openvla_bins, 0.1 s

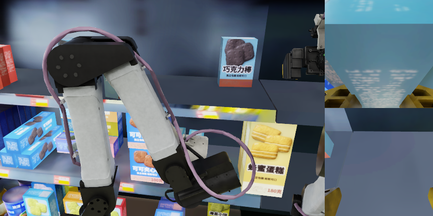R 360 -81 642, 11 19 98, 99 5 -12, 94. L 78 161 699, 15 -2 99, 98 11 -14, 34. Camera 487, 0 -93 -38

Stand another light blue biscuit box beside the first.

128 128 128 128 128 128 255 127 128 129 129 128 128 61
